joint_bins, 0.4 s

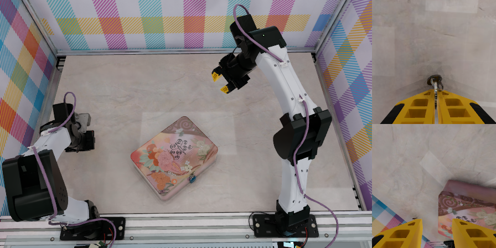R joints 20 117 129 -84 -21 70, 394 -106 233, 14 42 -90, -71 -59 -39, 29. L joints 14 84 43 -30 4 10, 288 364 30, 32 1 -95, 5 -100 0, 1. Camera -155 4 943, 49 0 -87, -1 -100 -1

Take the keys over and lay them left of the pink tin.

128 128 128 128 128 128 82 129 127 122 133 128 129 0
